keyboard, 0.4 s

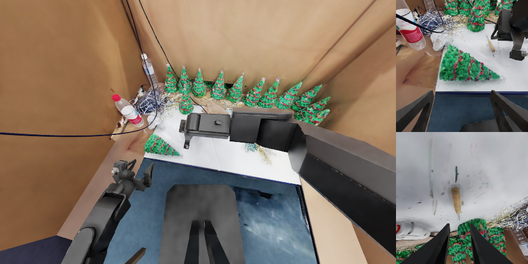R -51 537 338, -14 82 55, -97 -23 9, 28. L -225 461 113, 14 47 87, 99 0 -16, 77. Base. Camera 589, 0 87 50, 100 0 0

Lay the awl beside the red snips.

R> f6 w5 i1
